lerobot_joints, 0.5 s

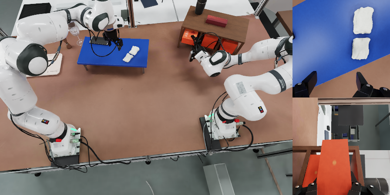R joints -76 62 63 -146 149 120 45, 599 -435 170, 97 25 0, 0 2 100, 50. L joints -26 18 -14 -100 6 117 -5, 511 141 254, 0 0 -100, -59 -81 0, 76. Camera -320 -10 1136, 43 -3 -90, -10 -99 -2
{"right_j1.pos": -76.2, "right_j2.pos": 61.8, "right_j3.pos": 63.3, "right_j4.pos": -145.7, "right_j5.pos": 148.6, "right_j6.pos": 120.4, "right_j7.pos": 45.0, "right_grip.pos": 56, "left_j1.pos": -25.6, "left_j2.pos": 18.5, "left_j3.pos": -14.0, "left_j4.pos": -99.7, "left_j5.pos": 5.6, "left_j6.pos": 117.3, "left_j7.pos": -5.0, "left_grip.pos": 85}

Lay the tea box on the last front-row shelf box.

{"right_j1.pos": -75.4, "right_j2.pos": 64.2, "right_j3.pos": 63.5, "right_j4.pos": -141.4, "right_j5.pos": 148.1, "right_j6.pos": 123.3, "right_j7.pos": 46.9, "right_grip.pos": 11, "left_j1.pos": -25.6, "left_j2.pos": 18.5, "left_j3.pos": -14.0, "left_j4.pos": -99.7, "left_j5.pos": 5.6, "left_j6.pos": 117.3, "left_j7.pos": -5.0, "left_grip.pos": 85}
